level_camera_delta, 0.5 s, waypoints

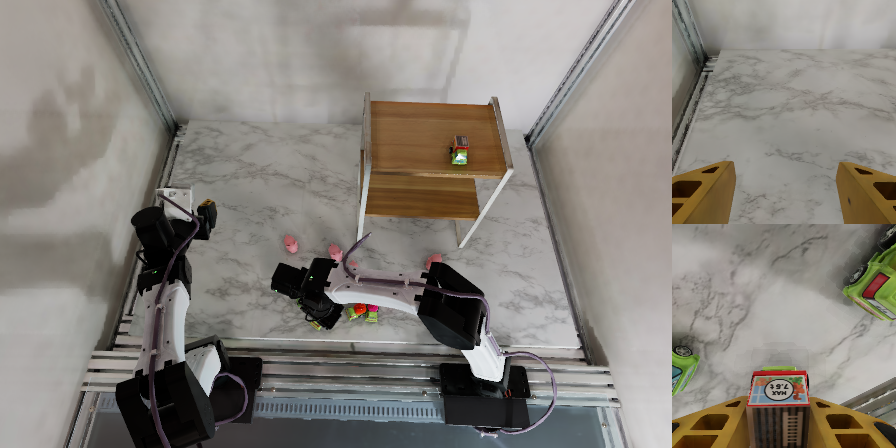R -18 934 263, 0 100 3, 80 1 -60, 25. L -307 766 472, 5 36 93, 100 0 -5, 49. Camera 978, 2 88 48, 100 -2 0

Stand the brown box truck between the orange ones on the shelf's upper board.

R499438519501463502489 L500500500500500500501
